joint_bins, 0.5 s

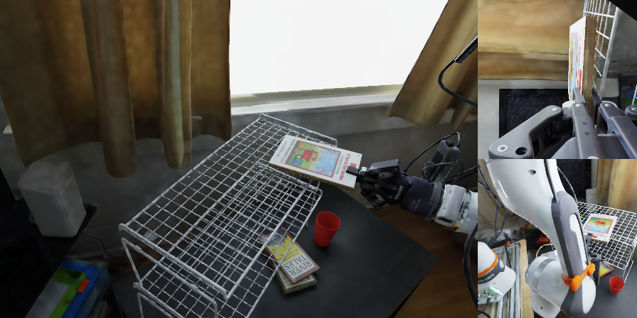R joints -1 30 -32 -153 111 75 94, 450 -8 424, 75 66 -1, 1 -2 -100, 10. Camera 39 451 869, 72 -32 -61, -35 -93 7

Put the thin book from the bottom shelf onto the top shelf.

130 147 149 144 153 127 127 0
